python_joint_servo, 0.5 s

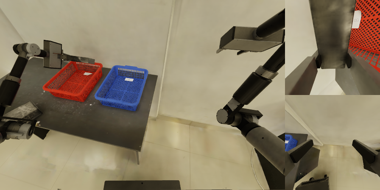R joints 157 -93 -79 -104 -18 127 -13, 657 -392 1084, 66 -12 -74, -18 -98 0, 82. L joints -134 -72 102 -72 -30 62 98, 910 514 898, 77 -17 -62, -60 15 -78, 31. Torso joints 437. Base. Camera 145 1 1369, 67 0 -75, -1 -100 0
right.servo_j([2.743, -1.618, -1.370, -1.822, -0.308, 2.214, -0.219])
right.gripper.move(0.082)
left.servo_j([-2.347, -1.251, 1.785, -1.251, -0.518, 1.078, 1.710])
left.gripper.move(0.031)
torso.move(0.437)
base.move(0.000, 0.000, 0.000)

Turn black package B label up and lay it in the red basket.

left.servo_j([-2.327, -1.251, 1.786, -1.242, -0.517, 1.048, 1.719])
left.gripper.move(0.000)
